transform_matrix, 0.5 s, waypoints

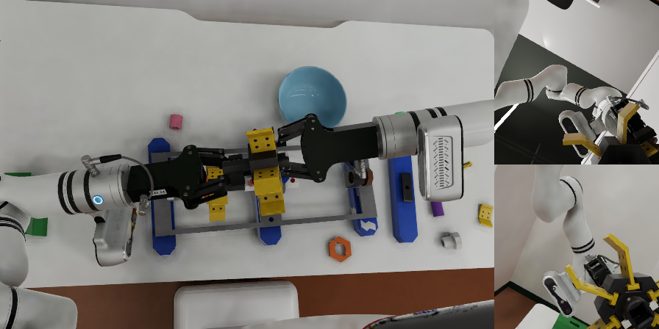R 296 61 344, -7 95 -29, 85 21 48, 20. L 271 119 357, 7 -96 29, 87 -8 -49, 22. Camera 153 197 892, 23 -17 -96, -5 -98 17
right matrix: -0.517 0.853 -0.072 0.296 0.217 0.212 0.953 0.061 0.828 0.477 -0.295 0.344; gripper: 0.020
left matrix: -0.488 0.870 0.071 0.271 -0.283 -0.081 -0.956 0.119 -0.826 -0.486 0.286 0.357; gripper: 0.022

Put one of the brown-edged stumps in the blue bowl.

right matrix: -0.520 0.851 -0.074 0.296 0.220 0.217 0.951 0.062 0.825 0.478 -0.300 0.344; gripper: 0.000
left matrix: -0.485 0.871 0.070 0.270 -0.282 -0.081 -0.956 0.118 -0.827 -0.484 0.285 0.357; gripper: 0.000
